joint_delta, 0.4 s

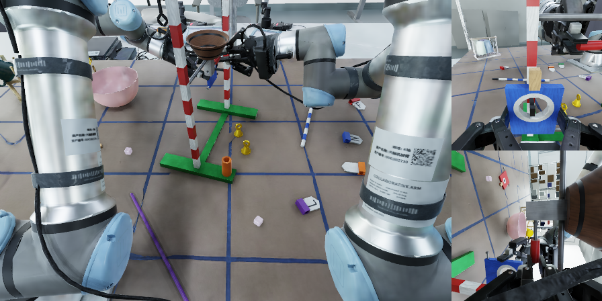R joints 92 -64 118 -195 -23 -128, 548 26 249, 27 93 -26, 7 24 97, 14. L joints -85 -130 -78 -107 29 139, 628 59 157, -26 -90 -34, -96 28 0, 72. Camera -133 -7 579, 68 2 -73, 2 -100 -2

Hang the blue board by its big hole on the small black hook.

R500500500500500500486 L488488485540491484481
